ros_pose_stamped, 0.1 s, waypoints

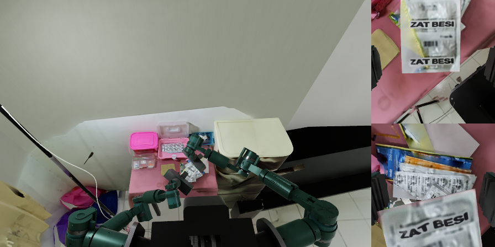R 449 -24 118, 27 -17 -95, -79 -61 -11, 67. L 339 63 149, 48 -17 -86, -63 -75 -20, 80. Camera -126 46 1221, 63 -1 -77, -4 -100 -2
right_pose: {position: {x: 0.4486, y: -0.0235, z: 0.1183}, orientation: {x: 0.883, y: -0.442, z: 0.158, w: 0.015}}
right_gripper: {position: 0.0672}
left_pose: {position: {x: 0.3388, y: 0.0632, z: 0.1486}, orientation: {x: -0.899, y: 0.351, z: -0.261, w: 0.008}}
left_gripper: {position: 0.0800}

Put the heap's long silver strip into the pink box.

right_pose: {position: {x: 0.4486, y: -0.0235, z: 0.1183}, orientation: {x: 0.882, y: -0.443, z: 0.158, w: 0.014}}
right_gripper: {position: 0.0637}
left_pose: {position: {x: 0.3479, y: 0.0622, z: 0.1345}, orientation: {x: -0.896, y: 0.357, z: -0.263, w: 0.010}}
left_gripper: {position: 0.0796}
